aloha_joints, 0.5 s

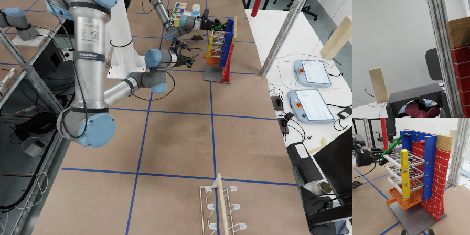R joints 32 -93 117 -19 86 27, 440 -236 276, 58 65 -50, 74 -67 0, 32. L joints -31 -125 -70 -171 -39 -27, 683 195 225, 99 -15 -7, -16 -96 -22, 22. Camera 403 -1124 972, -2 58 -82, 100 6 1
[-0.537, -2.177, -1.220, -2.992, -0.677, -0.469, 0.25, 0.566, -1.615, 2.047, -0.340, 1.508, 0.464, 0.36]

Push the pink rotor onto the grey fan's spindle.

[-0.544, -2.187, -1.206, -2.996, -0.684, -0.470, 0.25, 0.566, -1.615, 2.047, -0.340, 1.508, 0.464, 0.36]
